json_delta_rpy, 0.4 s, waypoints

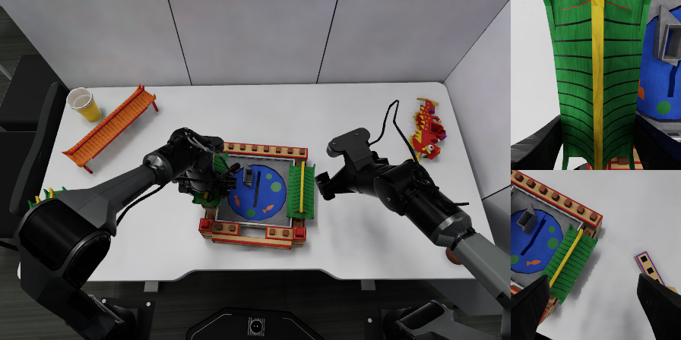R 298 -166 204, 48 22 -85, 42 -91 0, 85. L 292 125 105, 0 1 -100, -9 -100 -1, 66. Camera 2 -5 852, 42 2 -91, 1 -100 -2

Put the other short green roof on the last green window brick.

{"right": {"position": {"x": -0.1, "y": 0.1, "z": -0.2}, "rotation": {"roll": 0.1, "pitch": 0.0, "yaw": 0.0}, "grip": 0.86}, "left": {"position": {"x": 1.0, "y": 0.5, "z": -10.9}, "rotation": {"roll": -0.4, "pitch": -0.1, "yaw": 0.3}, "grip": 0.25}}
